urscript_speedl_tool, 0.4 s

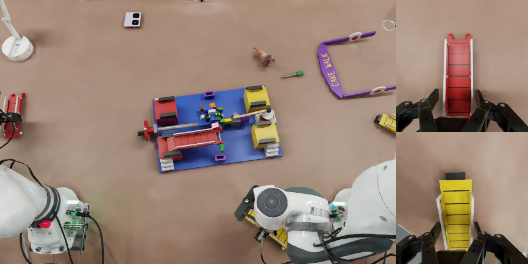R 238 995 29, 19 97 -13, 59 -1 81, 66. L -756 997 424, -3 96 26, 99 0 11, 72. Camera 1027, -1 94 35, 100 1 0

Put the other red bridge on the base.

speedl(in_tool([0.001, 0.000, 0.000, 0.00, 0.00, 0.00]), a=5) # right
rq_move(181) # right
speedl(in_tool([-0.001, -0.003, 0.000, 0.01, -0.01, 0.00]), a=5) # left
rq_move(164) # left
